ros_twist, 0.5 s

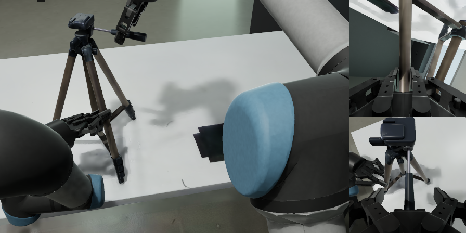R 755 79 381, 17 38 -91, 92 -40 1, 85. L 691 159 191, 62 -78 -11, 71 62 -35, 19. Camera -65 107 804, 75 -13 -64, -17 -99 0

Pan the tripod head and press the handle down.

right_twist: {linear: {x: 0.000, y: -0.001, z: 0.000}, angular: {x: 0.00, y: 0.00, z: 0.00}}
right_gripper: {position: 0.026}
left_twist: {linear: {x: 0.000, y: 0.000, z: 0.000}, angular: {x: 0.00, y: 0.00, z: 0.00}}
left_gripper: {position: 0.000}
